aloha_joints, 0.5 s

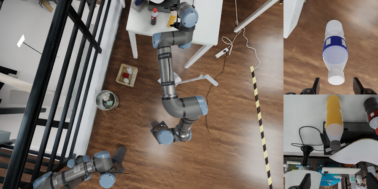R joints -118 -122 -47 -51 81 187, 696 -843 1048, 59 -48 -65, 63 77 0, 88. L joints -17 -164 -123 19 120 93, 116 663 232, -47 18 -86, -34 -94 0, 58. Camera 302 -260 1837, 8 -6 -99, -58 -82 0
[-0.299, -2.859, -2.151, 0.332, 2.098, 1.627, 0.66, -2.055, -2.134, -0.820, -0.898, 1.421, 3.268, 1.00]

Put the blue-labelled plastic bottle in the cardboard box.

[-0.284, -2.889, -2.134, 0.354, 2.096, 1.644, 0.67, -2.055, -2.134, -0.820, -0.898, 1.421, 3.268, 1.00]
